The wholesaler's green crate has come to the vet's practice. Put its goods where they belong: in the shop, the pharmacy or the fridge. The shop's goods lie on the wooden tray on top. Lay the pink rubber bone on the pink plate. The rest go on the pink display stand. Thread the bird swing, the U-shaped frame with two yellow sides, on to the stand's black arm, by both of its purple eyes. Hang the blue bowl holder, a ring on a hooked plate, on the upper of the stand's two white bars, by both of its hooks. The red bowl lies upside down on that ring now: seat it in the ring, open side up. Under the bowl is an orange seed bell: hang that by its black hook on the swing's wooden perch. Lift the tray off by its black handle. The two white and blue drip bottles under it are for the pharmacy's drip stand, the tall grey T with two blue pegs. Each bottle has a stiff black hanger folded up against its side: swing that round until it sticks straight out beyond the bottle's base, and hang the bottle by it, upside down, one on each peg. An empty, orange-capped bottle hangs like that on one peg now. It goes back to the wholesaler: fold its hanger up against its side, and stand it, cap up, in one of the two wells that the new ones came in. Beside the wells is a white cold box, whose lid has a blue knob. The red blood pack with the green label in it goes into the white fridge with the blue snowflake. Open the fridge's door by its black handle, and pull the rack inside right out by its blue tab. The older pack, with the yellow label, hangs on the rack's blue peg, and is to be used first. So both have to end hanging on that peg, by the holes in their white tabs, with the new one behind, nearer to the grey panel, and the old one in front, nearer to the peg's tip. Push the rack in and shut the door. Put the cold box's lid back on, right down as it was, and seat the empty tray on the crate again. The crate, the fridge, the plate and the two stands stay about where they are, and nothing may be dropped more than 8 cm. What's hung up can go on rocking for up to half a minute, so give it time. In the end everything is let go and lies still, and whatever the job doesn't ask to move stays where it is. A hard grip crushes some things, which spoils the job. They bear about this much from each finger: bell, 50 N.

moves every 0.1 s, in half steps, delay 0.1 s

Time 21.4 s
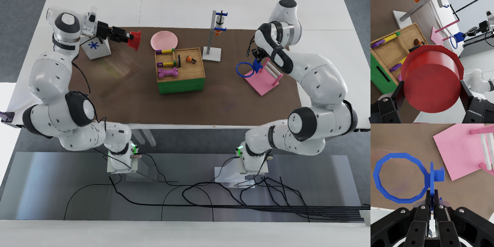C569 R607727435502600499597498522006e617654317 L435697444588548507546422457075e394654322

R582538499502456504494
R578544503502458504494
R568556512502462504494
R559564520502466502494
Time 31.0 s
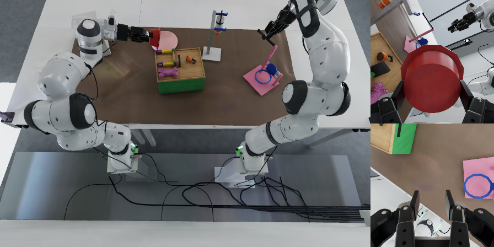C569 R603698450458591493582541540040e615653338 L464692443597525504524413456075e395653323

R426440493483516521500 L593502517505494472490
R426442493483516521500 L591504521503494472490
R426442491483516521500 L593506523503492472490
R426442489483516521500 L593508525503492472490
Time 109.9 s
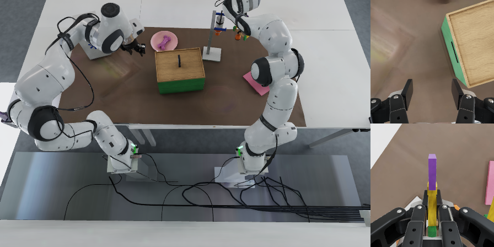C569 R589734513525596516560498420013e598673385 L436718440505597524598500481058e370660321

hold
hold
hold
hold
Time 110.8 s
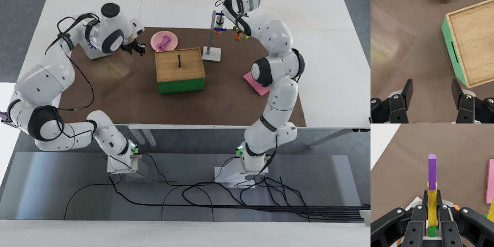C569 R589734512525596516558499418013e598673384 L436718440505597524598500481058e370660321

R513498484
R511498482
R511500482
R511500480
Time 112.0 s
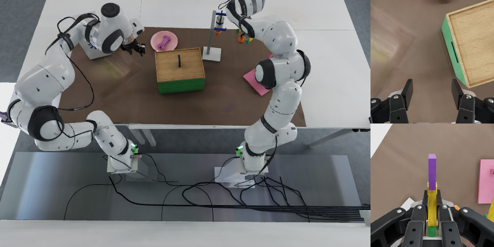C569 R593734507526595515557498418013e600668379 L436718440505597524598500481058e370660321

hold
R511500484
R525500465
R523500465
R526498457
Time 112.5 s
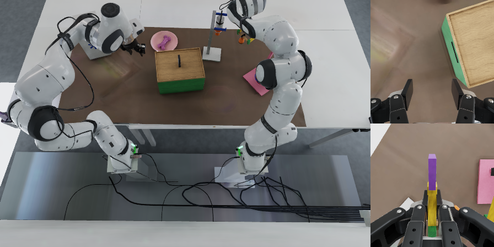C569 R595735505525596515557498418013e600667377 L436718440505597524598500481058e370660321

R522496455500498502490
R522498455
R517498465
R515500471
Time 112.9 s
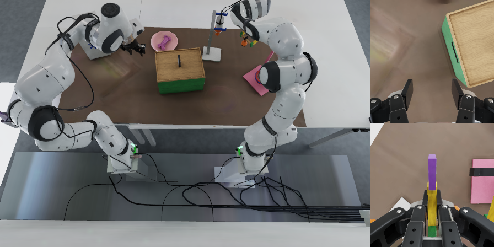C569 R599734500524596515557499418013e602663371 L436718440505597524598500481058e370660321

R511500476
R511500480500498500490
R511500482
R511498482
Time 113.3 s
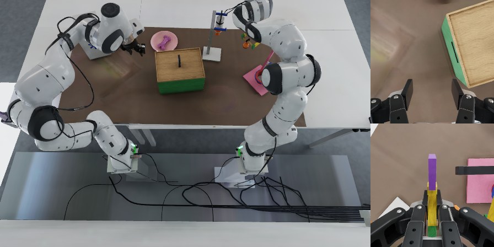C569 R601734496524596515557499418013e603661368 L436718440505597524598500481058e370660321

R511498482
R511498484
R508498488
R504496494
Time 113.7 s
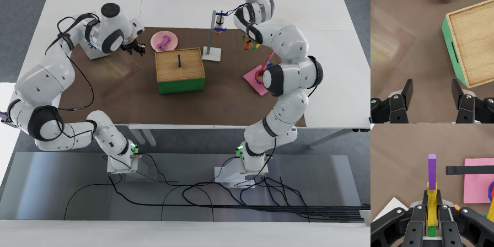C569 R602734494525596515557499418013e603660365 L436718440505597524598500481058e370660321

R502496498
hold
hold
hold
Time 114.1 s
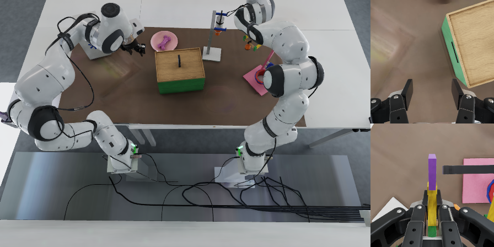C569 R603734493525596515557499418013e603659364 L436718440505597524598500481058e370660321

hold
hold
hold
hold
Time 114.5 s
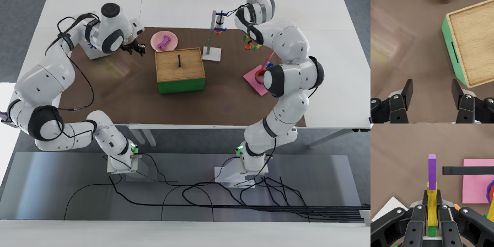C569 R603734493524596516557499418013e603659364 L436718440505597524598500481058e370660321

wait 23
R506502492
R511502486
R515502479
R517502473
R517502469
R515502467
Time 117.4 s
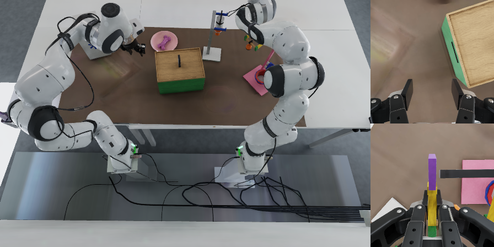C569 R604734493524596515557499418013e604659364 L436718440505597524598500481058e370660321

R513502468
R513502468
R511504472
R509504478
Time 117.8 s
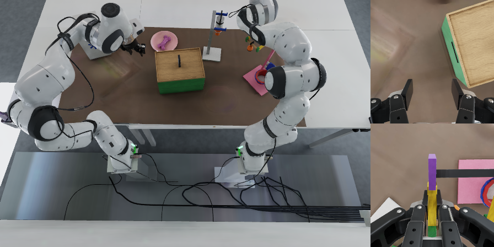C569 R606733490525596515557498418013e604658361 L436718440505597524598500481058e370660321

R505504482
R504504486
R504506488
R504506488
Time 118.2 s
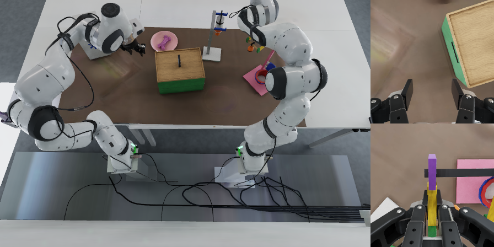C569 R607733489524596515557498418013e604658360 L436718440505597524598500481058e370660321

R504504488
R502500490
R500498494
hold
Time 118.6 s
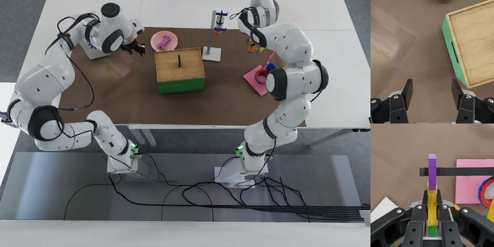C569 R607734487524596515557499418013e604657359 L436718440505597524598500481058e370660321

hold
hold
R500502504
R500502504
R500502504
R500502504
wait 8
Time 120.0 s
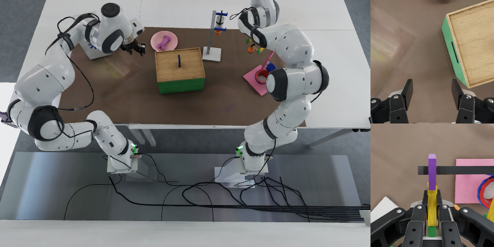C569 R607734487524596516558499418013e604657358 L436718440505597524598500481058e370660321

hold
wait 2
R502498500504500496490
R504500498506500492490
R506504498509502486490
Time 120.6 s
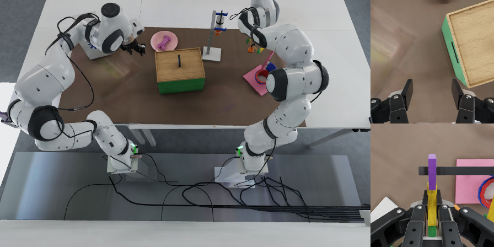C569 R607734488524596516558499418013e604657358 L436718440505597524598500481058e370660321

R510508494513502478490
R510510490517502471490
R507512486521502465490
R509508482527502461490
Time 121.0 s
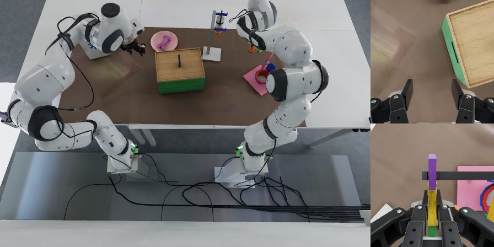C569 R608736490534592522557499418013e604657358 L436718440505597524598500481058e370660321

R511506480529500459490
R513506478531500459490
R515506477531500461490
R515506477531500461490
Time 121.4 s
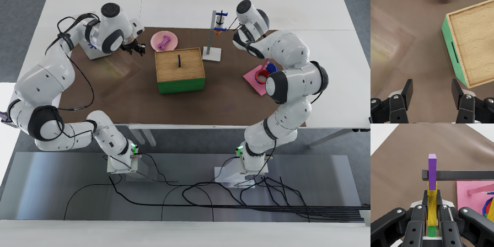C569 R610737490549581532557498418013e603656356 L436718440505597524598500481058e370660321

R515506477531500461490
R515506479531500459490
R515506481531500459490
R517504483529500459490
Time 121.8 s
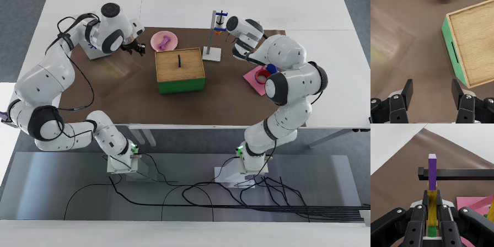C569 R612739490563565543557499418013e602656355 L436718440505597524598500481058e370660321

R516502489531500459490
R512500496531500459490
R508500502533500459490
R506498506533498459490
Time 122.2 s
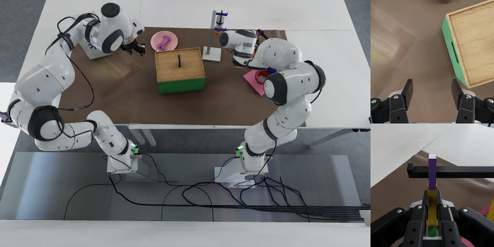C569 R615740489574545549556498417013e601656356 L436718440505597524598500481058e370660321

R504496508533498459490
R504496510533496461490
R502494510533496463490
R498494510529494467490
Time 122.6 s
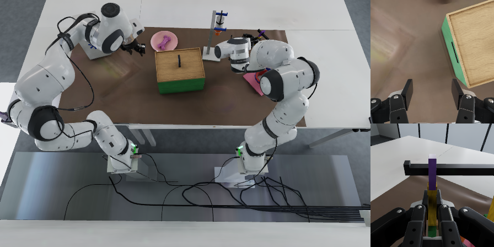C569 R618741490582523552554498416013e599659362 L436718440505597524598500481058e370660321

R496496508527494471490
R494496506523494477490
R492498506519492481490
R490498504516492487490
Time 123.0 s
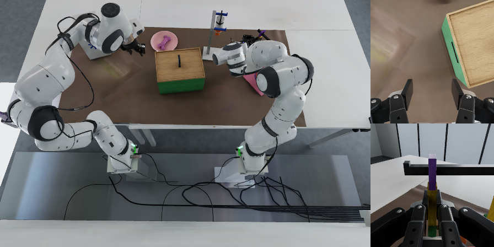C569 R619740491584507553554498416013e597661367 L436718440505597524598500481058e370660321

R490496504512492492490
R488496504510492496490
R488496504508492496490
R488496504508492496490
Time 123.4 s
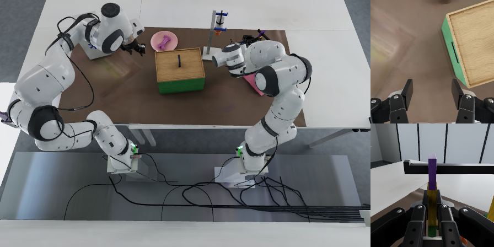C569 R619741491584503554554499416013e596662369 L436718440505597524598500481058e370660321

R490496502508492498490
R492496500506494498490
R494494498
R496494498
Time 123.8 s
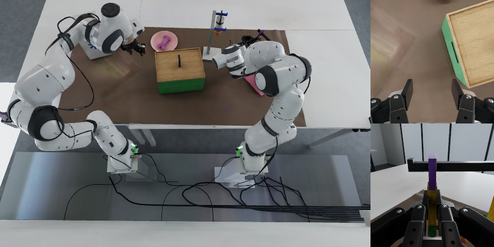C569 R618741492582500557557500418013e596663369 L436718440505597524598500481058e370660321

R498494498
R500494498
R502494498
R502494498
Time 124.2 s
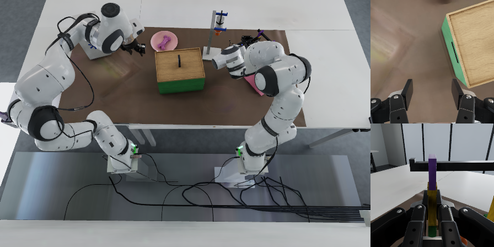C569 R617741492582500557557501418013e596662369 L436718440505597524598500481058e370660321

R502494498
R502494498
R502494498
R502496498
R502496498
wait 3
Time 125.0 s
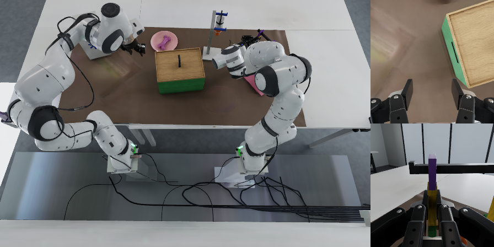C569 R618740491582500557557501418013e596662369 L436718440505597524598500481058e370660321

hold
hold
hold
R500502500498500500521
R500502500498500500521
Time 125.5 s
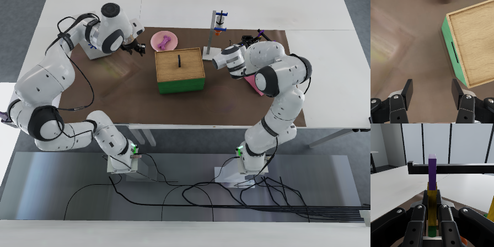C569 R618740491582500557557501418013e596662369 L436718440505597524598500481058e370660321

R500502502498500500521
R500502502498500500513
hold
hold
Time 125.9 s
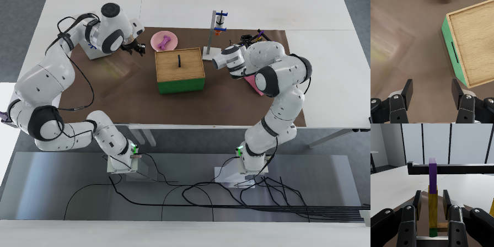C569 R618740491582500557557501418034e596662369 L436718440505597524598500481058e370660321

hold
hold
hold
hold
